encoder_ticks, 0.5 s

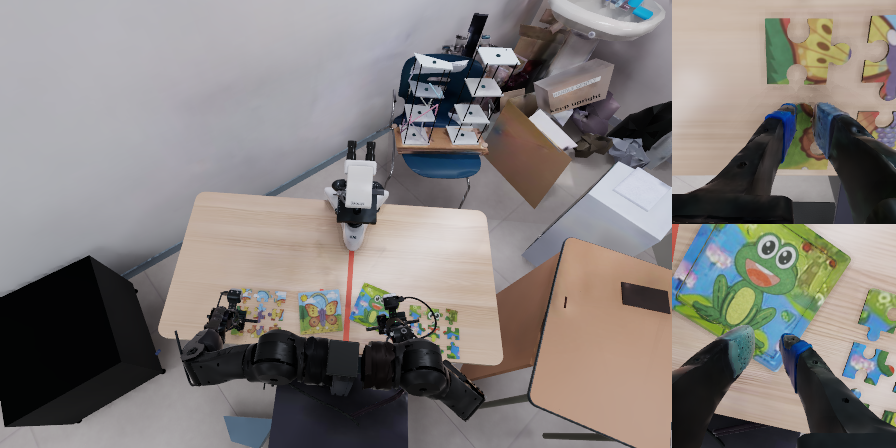R joints -17 42 -34 115 29 -29 -43, 197 -133 95, 49 11 -87, 23 -97 1, 20. L joints 11 -65 30 71 -67 -7 30, 166 373 28, 21 0 -98, -3 -100 0, 11. Camera -101 25 1319, 46 3 -89, 7 -100 1
1857,2524,1665,3353,2374,1713,1562,20,2175,1309,2386,2856,1285,1974,2394,11

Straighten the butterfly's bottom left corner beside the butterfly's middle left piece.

1857,2524,1665,3353,2374,1713,1562,21,2163,1329,2390,2826,1293,1958,2392,5
